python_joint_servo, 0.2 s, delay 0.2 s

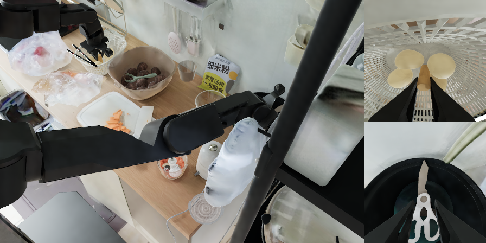R joints -65 17 45 -13 -50 -6 35, 717 -384 112, 60 -16 -78, -25 -97 1, 42. L joints 70 -25 -92 25 2 -66 -7, 570 366 51, 7 10 -99, -100 1 -7, 25. Camera 13 -628 940, 47 42 -78, 67 -74 0
right.servo_j([-1.137, 0.294, 0.780, -0.219, -0.874, -0.108, 0.618])
right.gripper.move(0.042)
left.servo_j([1.228, -0.434, -1.603, 0.443, 0.040, -1.149, -0.119])
left.gripper.move(0.025)

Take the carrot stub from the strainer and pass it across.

right.servo_j([-1.121, 0.330, 0.779, -0.339, -0.873, -0.165, 0.685])
right.gripper.move(0.043)
left.servo_j([1.250, -0.471, -1.577, 0.507, 0.090, -1.174, -0.193])
left.gripper.move(0.010)
